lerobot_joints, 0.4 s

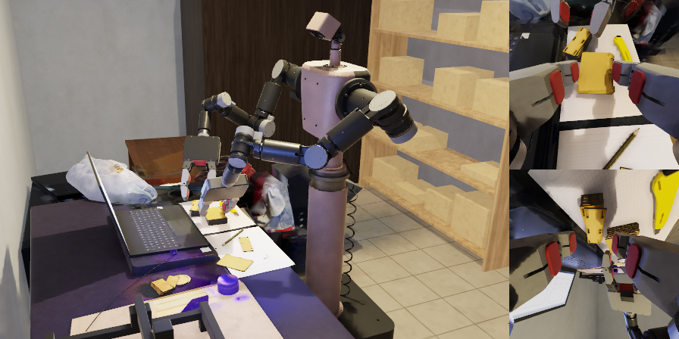R joints -64 100 -111 95 29 -86 -34, 525 -95 61, 29 64 -71, -90 43 2, 76. L joints -140 -100 123 -47 -59 72 64, 485 15 47, 0 -71 -70, -100 3 -3, 66. Camera 956 1736 859, -32 -88 -34, -94 34 0
{"right_j1.pos": -63.8, "right_j2.pos": 100.3, "right_j3.pos": -111.0, "right_j4.pos": 94.6, "right_j5.pos": 28.7, "right_j6.pos": -86.2, "right_j7.pos": -34.5, "right_grip.pos": 72, "left_j1.pos": -139.8, "left_j2.pos": -99.9, "left_j3.pos": 123.2, "left_j4.pos": -47.5, "left_j5.pos": -58.6, "left_j6.pos": 72.3, "left_j7.pos": 63.7, "left_grip.pos": 62}

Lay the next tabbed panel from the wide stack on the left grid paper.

{"right_j1.pos": -63.8, "right_j2.pos": 100.3, "right_j3.pos": -111.0, "right_j4.pos": 94.6, "right_j5.pos": 28.7, "right_j6.pos": -86.2, "right_j7.pos": -34.5, "right_grip.pos": 71, "left_j1.pos": -140.0, "left_j2.pos": -99.7, "left_j3.pos": 123.7, "left_j4.pos": -50.2, "left_j5.pos": -58.1, "left_j6.pos": 73.7, "left_j7.pos": 61.1, "left_grip.pos": 62}
